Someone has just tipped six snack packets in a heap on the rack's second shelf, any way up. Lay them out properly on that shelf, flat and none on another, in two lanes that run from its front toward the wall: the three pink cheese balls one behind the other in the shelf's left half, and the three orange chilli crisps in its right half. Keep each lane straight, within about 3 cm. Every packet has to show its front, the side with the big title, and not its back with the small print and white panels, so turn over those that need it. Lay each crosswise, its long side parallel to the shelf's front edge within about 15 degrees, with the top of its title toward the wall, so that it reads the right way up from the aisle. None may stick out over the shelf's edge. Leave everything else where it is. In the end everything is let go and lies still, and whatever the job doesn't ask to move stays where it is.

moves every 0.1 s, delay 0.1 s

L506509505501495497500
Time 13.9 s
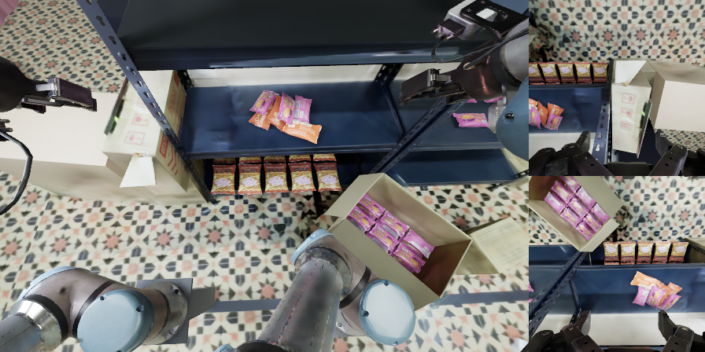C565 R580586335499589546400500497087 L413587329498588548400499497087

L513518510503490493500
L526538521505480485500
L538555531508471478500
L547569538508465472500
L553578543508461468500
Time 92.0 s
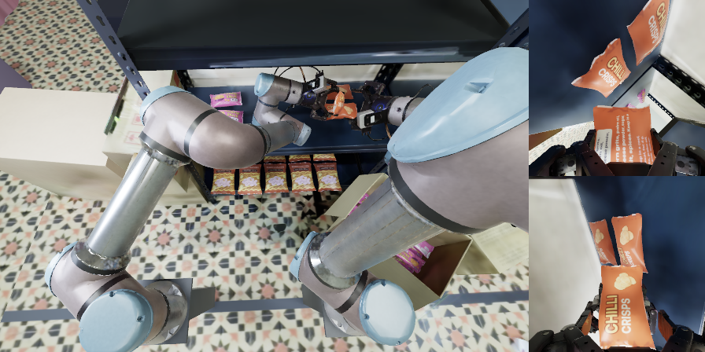C565 R575651393453558567482568429087 L578664404595531501521432571074

R483519520503503502500
R484518519502502502500
R487515517
R490511513
R493508510
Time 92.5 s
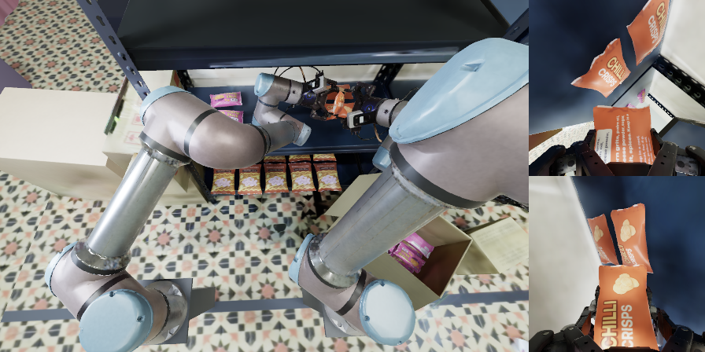C565 R571656398453555569479569431087 L578664404595531501521432570074

R495506506500500500460
R497504504500500500460
R498502503500500500460
R499501502
R499502501500500500460
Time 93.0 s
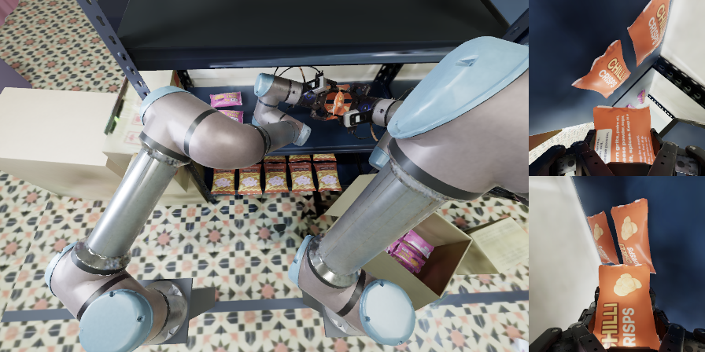C565 R569657400453554570479570431077 L577665404595531502521432571074

R499502500500500500460 L501499498
R500502500500500500460 L501499498
L501499498
L501499498
L501499498
L501498498500501499514
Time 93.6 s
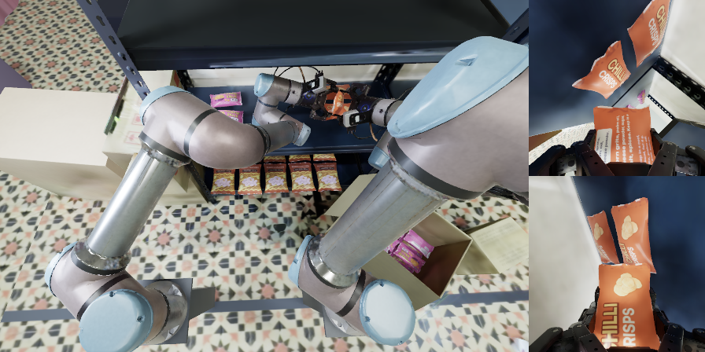C565 R569657401453554570479570432076 L577665404595531502521432571074

L500498498500501499514
L500498498500501499514
L499498498500501499514
L488495498500501500513
L477493500
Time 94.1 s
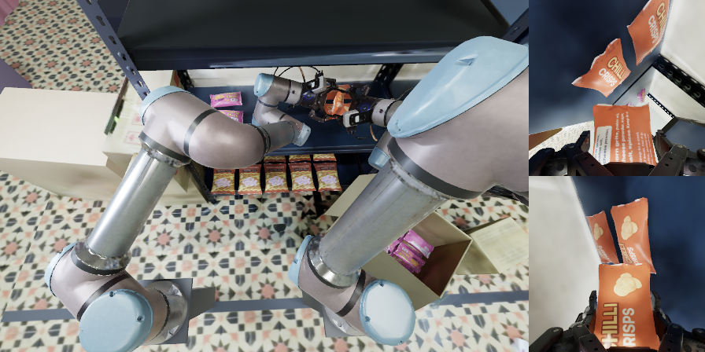C565 R569658401453554570479570432075 L577664404595530501521432570088

R503505498502503495490 L452489494500496504500
R505508496504506491490 L430485488500492507500
R513520491505513475490 L413486478499487512500
R520530487505519460490 L401487471500483515500
R525536483495522449490 L395489465500480518500
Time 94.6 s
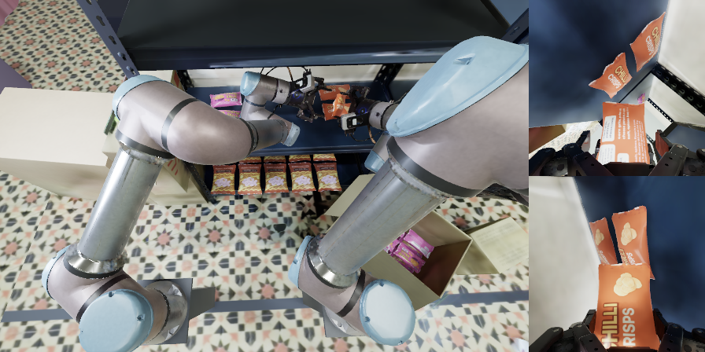C565 R571660400462557573482573434075 L563661401593536506521434572087

R529538481486524442490 L392491461500478519500
R529536479471522442490 L390494459500478519500
R529534477459521444490 L389497458500477519500
R526530478450518451490 L389501458500477519500
R524527478445515458490 L389505458500477519500
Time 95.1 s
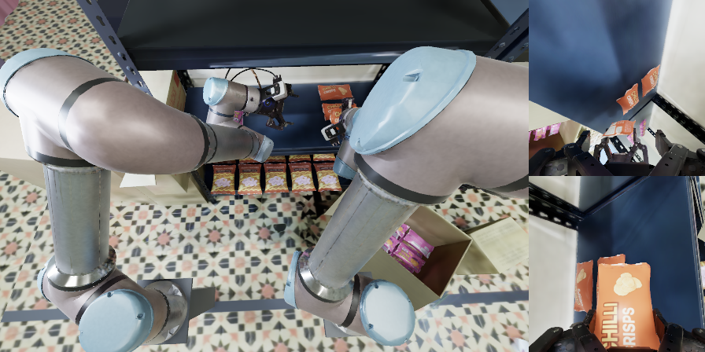C565 R579674395515577562505562422075 L531659390581552525517437576087

R519528483451512469490 L389509458501476519500
R515532488458509477490 L389512458501476518500
R510530494472505486490 L390514459501476518500
R506528499482503492490 L392516460502476518500
R503520501491501496514 L402515463502478516500
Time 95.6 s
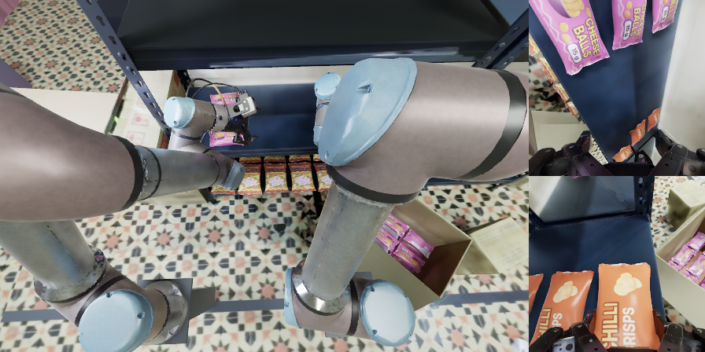C565 R584683390546586520507519402075 L502661379563565542510439579087

R502514502495501498511 L412514467502479515500
R501508501498500499511 L431511474502484512500
R500504501499500499511 L447509480501487509500
R500502501500500500507 L465505487501492506500
L479503493501495503500
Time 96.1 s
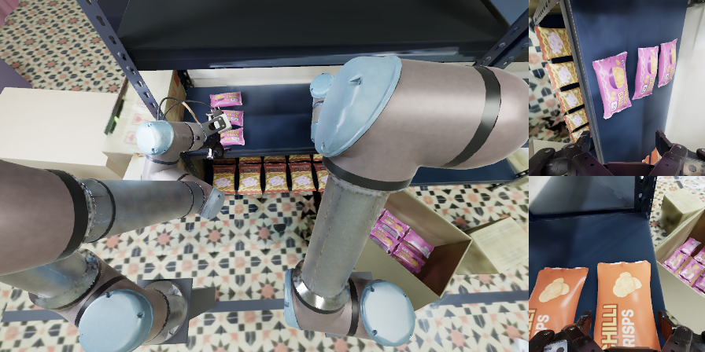C565 R585688390549586512507511401086 L474665368541573555503439579087

L488501496500497502500
L494501499
L497500500
hold
hold
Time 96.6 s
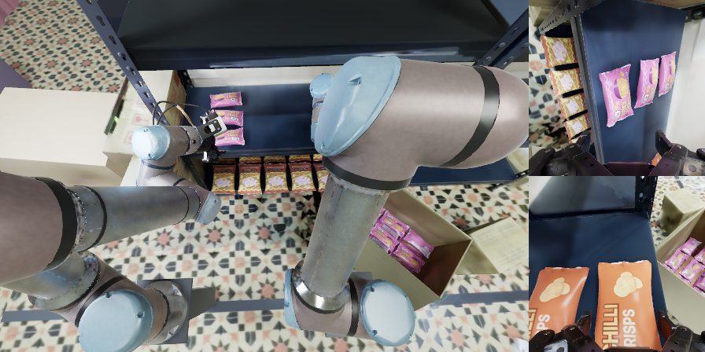C565 R585688390549586513507511401086 L470666367538573556502439579087

hold
R499489497
R498478495
R504472490510502508500
R509471486521503516500
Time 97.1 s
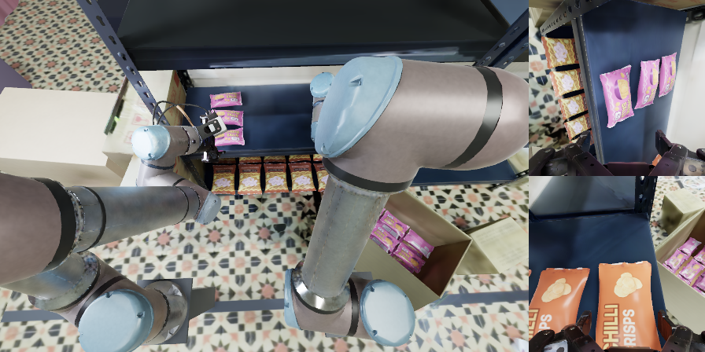C565 R585686390549586513507511401086 L470666367537574556502439579087

R517475484532505526500
R522479483539507533500
R524473483542508539500
R525465483542508543500
R523458484538507541500
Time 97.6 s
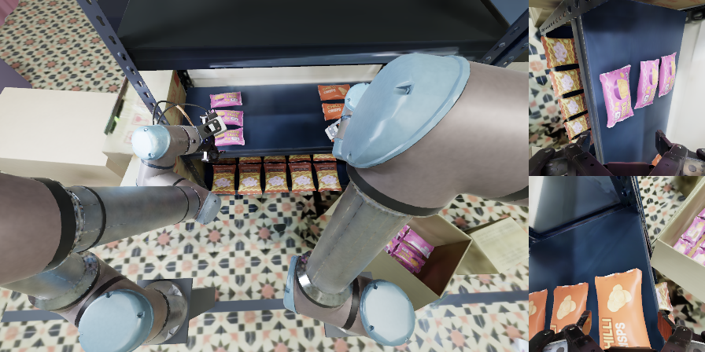C565 R590680386526589538493541409086 L470666367538574556501439579087

R521454485533506539500
R516460488525504531500
R513467491519502525500
R508478494512501516500
R505487496507501510500
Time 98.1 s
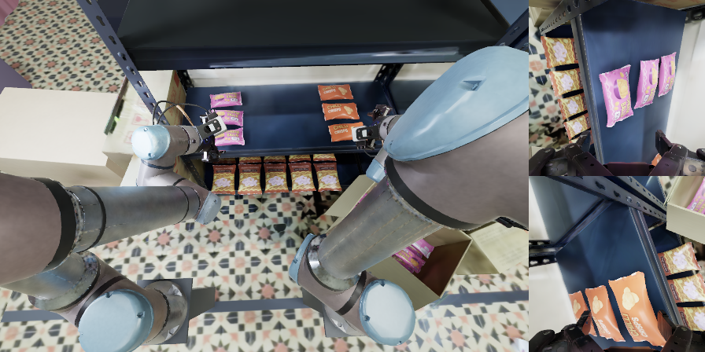C565 R596668382497577564469560427086 L470666367538574556501439579087

R503493497504500505500
R501496498502500502500
R501498499
hold
hold
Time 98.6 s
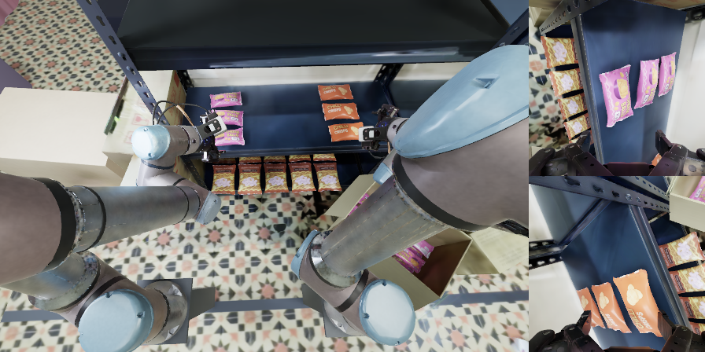C565 R597666382492573568465562430086 L470666367538574556501439579087

hold
hold
hold
hold
hold
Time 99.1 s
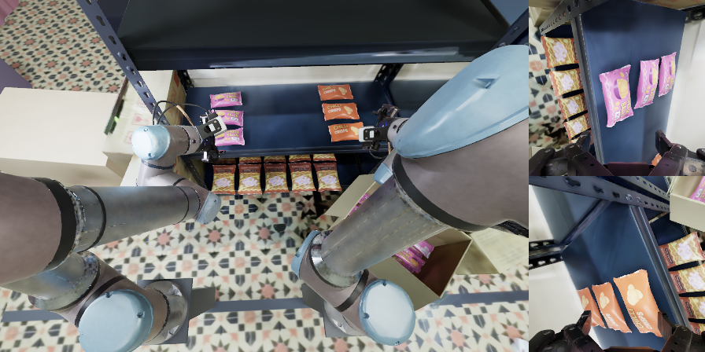C565 R597666382493573568465562430086 L470666367538574556501439579087

hold
hold
hold
hold
hold
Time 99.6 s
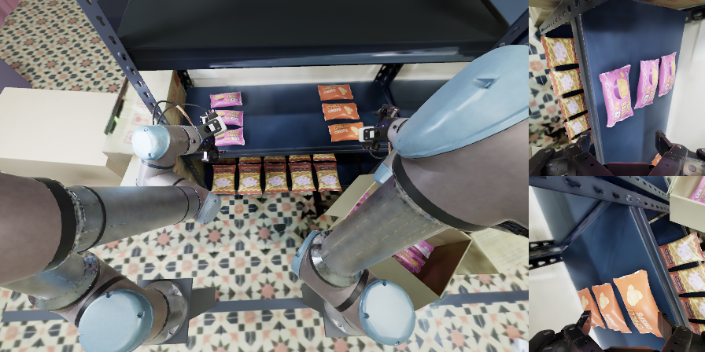C565 R597666381493573568465562430086 L470666367538574556501439579087

hold
hold
hold
hold
hold
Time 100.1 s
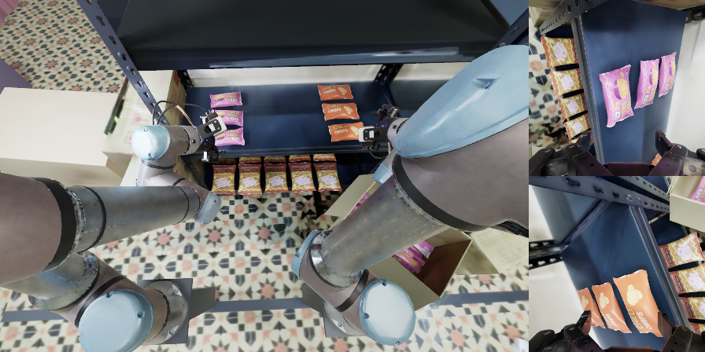C565 R597666382493573568465562430086 L470666367538574556502439579087

done
